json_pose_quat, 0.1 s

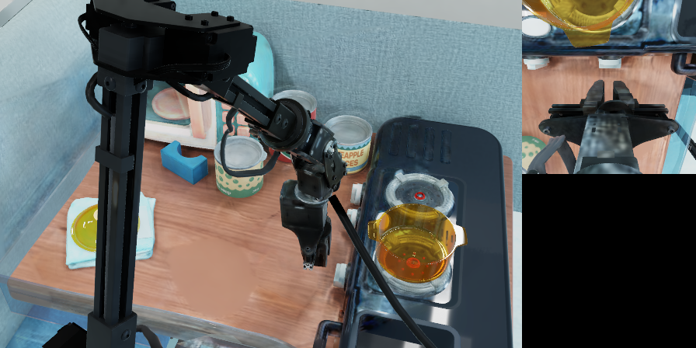R 282 -96 50, 1 -8 -100, -100 -9 -1, 12. Camera -206 -194 626, 70 24 -68, 32 -95 0
{"arm": {"position": [0.282, -0.096, 0.050], "rotation": [0.025, 0.737, -0.675, 0.033], "gripper": 0.012}}

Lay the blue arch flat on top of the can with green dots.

{"arm": {"position": [0.284, -0.095, 0.053], "rotation": [0.022, 0.738, -0.673, 0.037]}}
